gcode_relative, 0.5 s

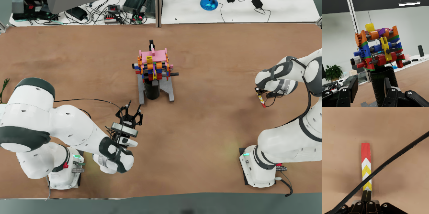R 401 -624 18, 0 1 -100, -22 98 1, 3. L 247 135 215, 92 -36 15, -31 -92 -25, 45. Camera -177 3 1172, 39 0 -92, -1 -100 0

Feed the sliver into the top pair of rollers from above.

T1 G91 G1 X-0.1 Y-0.4 Z0.0 A0.0 B0.0 C0.0 S32.0
T2 G91 G1 X0.2 Y-0.1 Z-0.6 A0.0 B0.0 C0.0 S45.0
